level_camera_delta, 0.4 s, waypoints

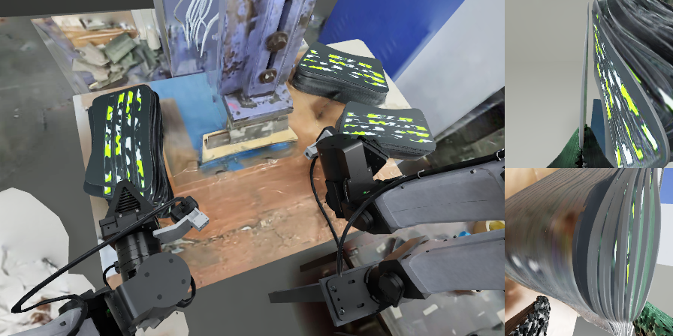R 318 531 299, 53 41 74, 24 -91 34, 56. L -132 455 163, -37 10 93, 2 99 -10, 1. Camera 574, 13 90 41, 99 -14 0

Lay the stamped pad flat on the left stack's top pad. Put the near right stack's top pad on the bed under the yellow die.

R499503498497499500501 L500503500500500501499
